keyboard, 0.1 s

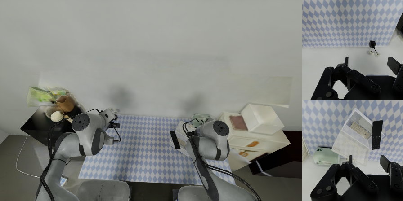R 317 783 397, 0 93 37, -100 2 -4, 65. L -251 707 422, 3 88 48, -100 0 7, 88. Camera 1104, 2 74 68, 100 -2 0

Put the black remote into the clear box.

R> a6 f13 w2 k1 q1
